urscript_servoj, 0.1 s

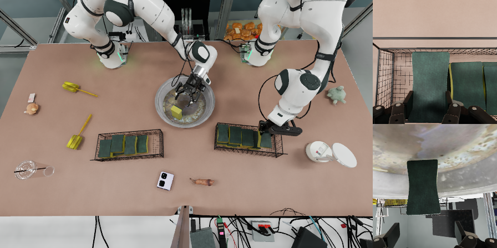R joints 68 50 8 -86 -70 88 -39, 408 -15 122, 79 -51 -33, 55 83 2, 83. L joints -25 13 14 -130 -5 159 1, 599 437 135, 25 -3 -97, -12 -99 0, 50. Camera 829 25 931, -34 -1 -94, 0 100 -1
servoj([1.1813, 0.8689, 0.1312, -1.4940, -1.2271, 1.5294, -0.6850]) # right
rq_move(18) # right
servoj([-0.4285, 0.2328, 0.2469, -2.2631, -0.0947, 2.7787, 0.0171]) # left
rq_move(114) # left

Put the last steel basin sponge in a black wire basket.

servoj([1.1720, 0.8232, 0.1374, -1.5557, -1.2199, 1.5484, -0.6962]) # right
rq_move(17) # right
servoj([-0.4233, 0.2498, 0.2421, -2.2472, -0.1082, 2.7737, 0.0268]) # left
rq_move(230) # left
